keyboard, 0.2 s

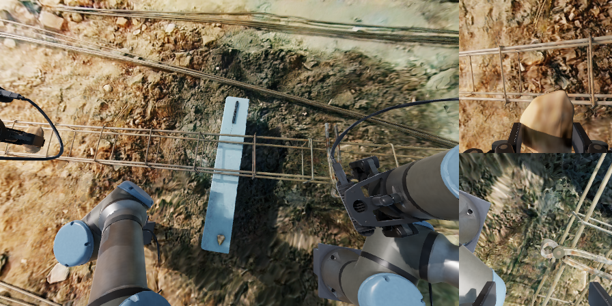R 269 455 35, 14 99 3, -26 1 97, 87. L -582 433 190, -30 94 19, 94 32 -12, 51. Camera 689, -7 95 31, 100 7 0

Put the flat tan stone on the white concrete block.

L> d11 f3 w7 k1 e5 x39
